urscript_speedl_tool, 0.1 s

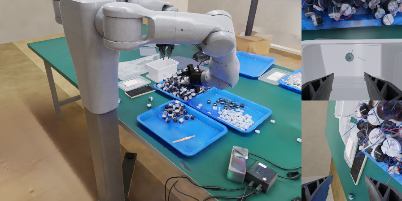R 143 522 1082, -68 36 64, 35 92 -16, 38. L 88 519 1379, 0 100 -1, -77 -1 -64, 37. Camera 651, 0 51 86, 100 0 0

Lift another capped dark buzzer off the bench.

speedl(in_tool([-0.004, -0.041, 0.017, 0.35, 0.17, 0.12]), a=5) # right
rq_move(138) # right
speedl(in_tool([0.000, 0.000, 0.000, 0.00, 0.00, 0.00]), a=5) # left
rq_move(138) # left
